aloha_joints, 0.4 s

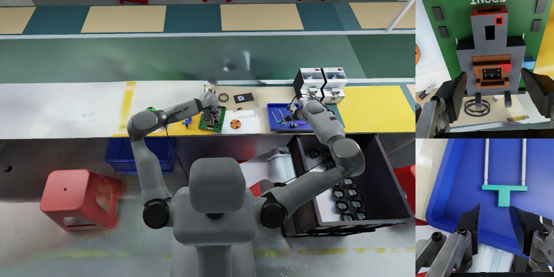R joints -114 -32 54 73 99 -40 -24, 591 -466 68, 35 14 -93, 28 -96 -3, 33. L joints 134 76 -94 -77 19 -34 51, 630 -13 98, 39 -10 -92, 22 97 -1, 57. Camera -160 26 1257, 47 -1 -88, -2 -100 0
[2.337, 1.330, -1.640, -1.335, 0.335, -0.586, 0.892, 0.57, -1.990, -0.561, 0.948, 1.273, 1.730, -0.692, -0.417, 0.33]

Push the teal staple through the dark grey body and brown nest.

[2.337, 1.330, -1.640, -1.335, 0.335, -0.586, 0.892, 0.56, -1.976, -0.603, 0.878, 1.265, 1.795, -0.674, -0.364, 0.33]
